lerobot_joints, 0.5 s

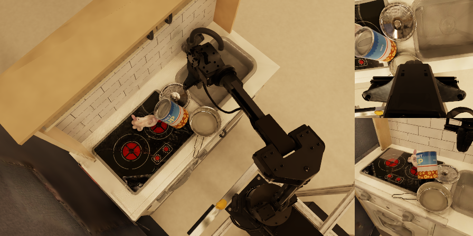R joints -15 15 2 1 73 -10, 336 -90 154, 2 -1 -100, -11 -99 1, 0. Camera 151 157 836, 22 -20 -96, -70 -71 -1
{"j1.pos": -15.3, "j2.pos": 15.0, "j3.pos": 2.2, "j4.pos": 1.1, "j5.pos": 72.7, "j6.pos": -10.5, "grip.pos": 0}

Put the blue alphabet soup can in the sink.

{"j1.pos": -0.8, "j2.pos": 25.8, "j3.pos": -9.7, "j4.pos": -14.0, "j5.pos": 85.1, "j6.pos": 12.2, "grip.pos": 57}
